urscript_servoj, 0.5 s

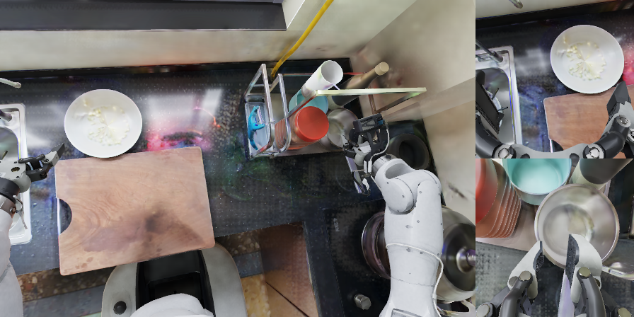R joints -110 -37 124 -95 -39 -24 44, 405 -561 156, 71 3 -70, 16 -98 12, 26. L joints 89 -85 -93 -128 78 -7 -63, 457 237 221, 82 -13 -56, -15 -99 1, 121. Camera 279 -41 847, 14 -24 -96, -16 -96 22
servoj([-1.9134, -0.6455, 2.1564, -1.6624, -0.6883, -0.4159, 0.7674]) # right
rq_move(201) # right
servoj([1.5617, -1.4796, -1.6213, -2.2256, 1.3603, -0.1148, -1.0983]) # left
rq_move(0) # left

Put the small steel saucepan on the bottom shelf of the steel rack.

halt
